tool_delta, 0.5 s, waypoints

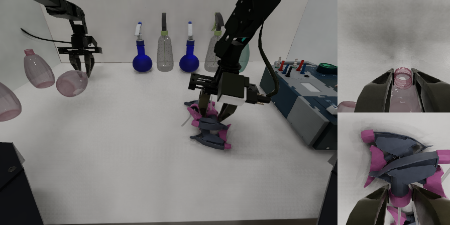R 108 274 344, -13 99 3, -97 -13 19, 28. L -334 278 618, 1 93 -36, 100 -1 0, 22. Camera 310, -1 60 80, 100 1 0

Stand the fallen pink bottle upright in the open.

R499503488500500500472 L494501485500500500478
